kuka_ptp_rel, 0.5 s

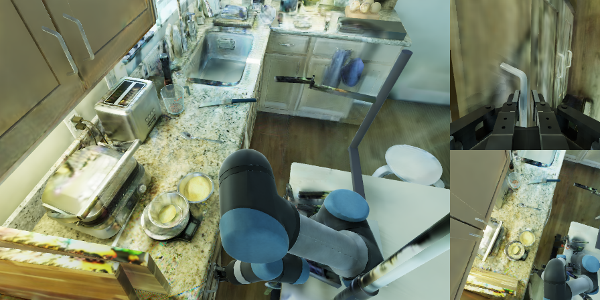R joints -164 -41 152 -230 -98 104, 340 201 -106, 49 0 -87, -87 0 -49, 14. Camera 267 448 873, 15 -64 -75, -97 -23 0

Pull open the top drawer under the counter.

PTP_REL {A1 1.27, A2 -8.80, A3 4.64, A4 14.63, A5 2.31, A6 2.33}
